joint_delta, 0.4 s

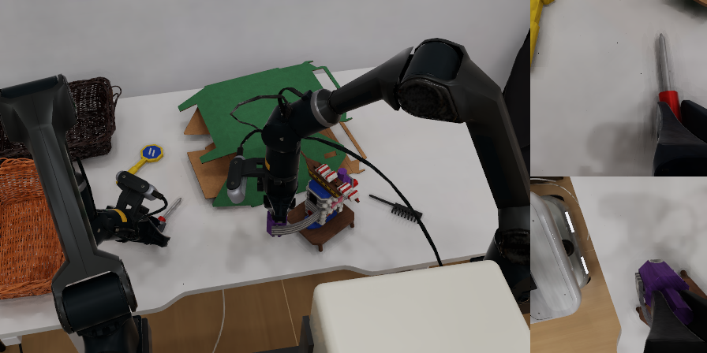R joints 55 122 -74 -4 44 -21, 224 11 120, 1 2 -100, 98 -22 0, 17. L joints 12 139 -33 46 -51 10, 311 247 15, 49 -44 -75, -67 -74 0, 15. Camera -399 157 989, 63 -12 -77, -19 -98 0

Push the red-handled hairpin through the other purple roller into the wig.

R480502497503502689483 L500500500500500500485
